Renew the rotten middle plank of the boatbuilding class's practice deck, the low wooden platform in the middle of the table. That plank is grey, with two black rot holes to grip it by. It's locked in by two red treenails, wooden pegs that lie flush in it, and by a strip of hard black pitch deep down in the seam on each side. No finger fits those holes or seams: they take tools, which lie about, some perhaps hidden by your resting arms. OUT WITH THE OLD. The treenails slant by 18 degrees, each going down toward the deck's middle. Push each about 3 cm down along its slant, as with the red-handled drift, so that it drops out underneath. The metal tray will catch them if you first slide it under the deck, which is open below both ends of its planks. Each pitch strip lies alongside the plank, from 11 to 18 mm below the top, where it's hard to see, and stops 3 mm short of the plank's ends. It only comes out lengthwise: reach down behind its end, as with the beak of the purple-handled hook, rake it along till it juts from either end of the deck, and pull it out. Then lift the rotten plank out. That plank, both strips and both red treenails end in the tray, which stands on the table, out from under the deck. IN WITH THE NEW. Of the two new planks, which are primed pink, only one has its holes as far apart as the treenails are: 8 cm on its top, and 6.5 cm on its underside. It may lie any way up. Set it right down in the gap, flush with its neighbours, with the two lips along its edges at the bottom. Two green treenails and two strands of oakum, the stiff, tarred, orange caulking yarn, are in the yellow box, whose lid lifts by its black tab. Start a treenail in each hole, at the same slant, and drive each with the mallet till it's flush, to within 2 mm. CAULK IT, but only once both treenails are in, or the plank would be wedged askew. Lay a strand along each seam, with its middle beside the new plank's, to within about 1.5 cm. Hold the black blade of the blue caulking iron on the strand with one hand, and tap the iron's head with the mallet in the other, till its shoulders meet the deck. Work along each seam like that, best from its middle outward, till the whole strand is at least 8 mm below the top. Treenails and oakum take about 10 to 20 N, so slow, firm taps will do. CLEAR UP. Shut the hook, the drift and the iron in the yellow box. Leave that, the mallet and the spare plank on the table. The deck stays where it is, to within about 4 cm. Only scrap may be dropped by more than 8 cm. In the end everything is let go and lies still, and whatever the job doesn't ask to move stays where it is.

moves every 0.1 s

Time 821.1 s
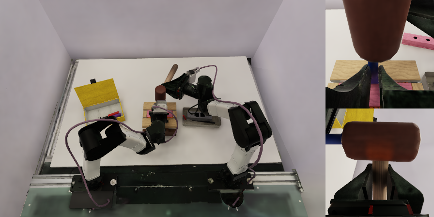C559 R501683390412506546495400503025 L497702376500499600600500500014

R503469501 L501499498
R502468501 L501498498
R502471501 L501498498
R502508501 L501498499
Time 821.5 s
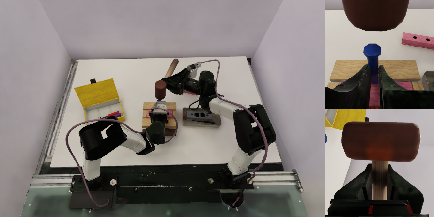C559 R501674390412504547496400500025 L497702376501498600600500500014

R502550502 L501498499
R502555503496501498490 L501498499
R502550503495501498490
R502507502496501499490
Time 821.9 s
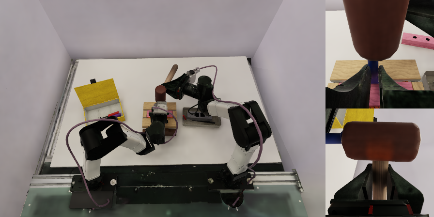C559 R501683390412506546495400504025 L497702376501498600600501499014

R502467500
R502469500
R502471501
R502485501
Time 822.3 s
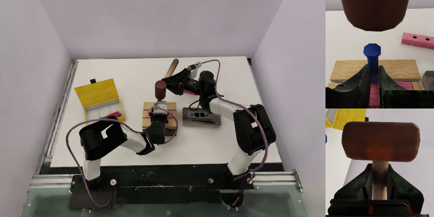C559 R501673389412503547496400500025 L497702376501498600600501499013

R501503501
R501511502496501498490
R501509502497501498490
R501507502
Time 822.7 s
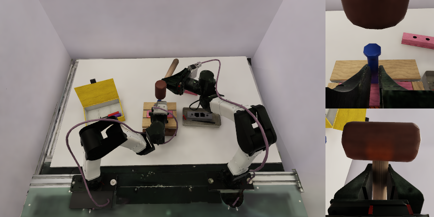C559 R501674389412505546495400503025 L497702376501498600600501499013

R501505502
R501504502
R501503502
R501502502
R501502502
R500502501
R500502501
R500502501
R500502500
R500502500
R500502500
R500502500
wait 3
R497500499 L498499503500499499490
R495499498 L497500506498498499490
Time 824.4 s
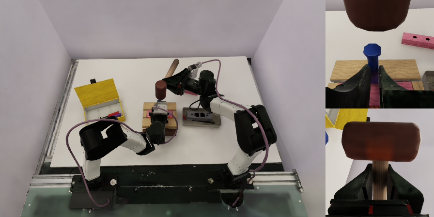C559 R501675390412506547495400503025 L497702376501498600600501499013

R495499498 L496500507
R496499498 L496500507
R496499498 L497497508
R496499497 L497494508
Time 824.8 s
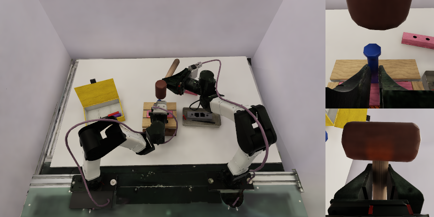C559 R501675390412506548495400503025 L497702376501499600600500499014

R496499497 L497492508
R496499497 L497490509
R496499497 L498490506500499499490
R496499497 L499490504
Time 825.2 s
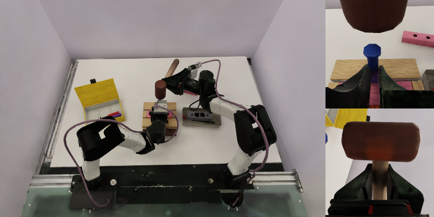C559 R501675390412506548495400503025 L497702376501501600600502499014

R498499498 L499491503
L499491502
L499491502
L499491502
L499491502
L499490502
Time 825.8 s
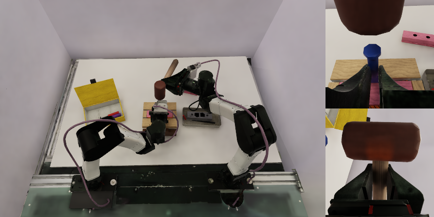C559 R500675389412506547495400503025 L497702376501501600600502499014

L499491502
L499491502
L499491502
L499491502
R500498500 L499491502
R500498500 L499491502
R500498500 L499491502
R500498500 L499491502
R500498500 L499491502
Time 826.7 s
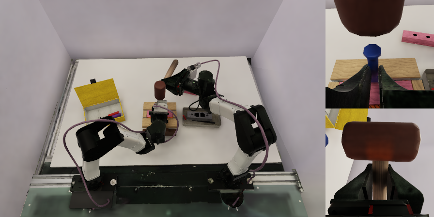C559 R500675389412507547494400503025 L497702376501501600600502499014

R503497501 L501488503502499497490
R505495503 L502486503503498496490
R508494503 L505484503503498498490
R508492502 L507481503504498500490
R513490501 L507480503504498501490
